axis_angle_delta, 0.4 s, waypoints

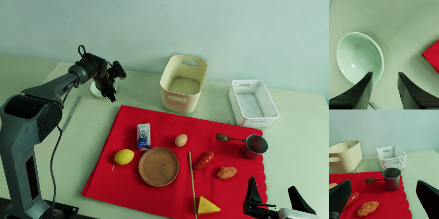R 180 -298 186, 99 1 -17, -1 -99 -11, 100. L 502 300 94, 32 17 -93, -67 -65 -35, 39. Camera 5 -45 694, 59 11 -80, 18 -98 0

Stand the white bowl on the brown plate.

left position: 2.1 1.4 -5.2; rotation: 0.47 0.87 0.16 3.3
